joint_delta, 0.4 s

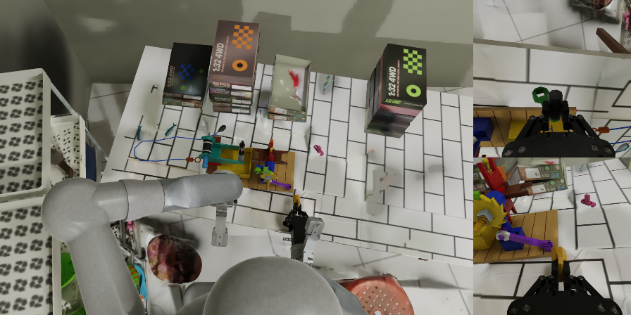R joints -12 37 -49 -115 34 -9 -54, 386 -148 57, 96 -2 -29, -8 -98 -18, 5. L joints -100 23 122 -100 13 -13 -60, 401 85 68, 17 2 -99, 3 100 3, 16. Camera 68 54 1236, 38 -1 -93, 2 -100 2

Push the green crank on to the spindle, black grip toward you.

R466538530482584384589495 L472428465520429517463484
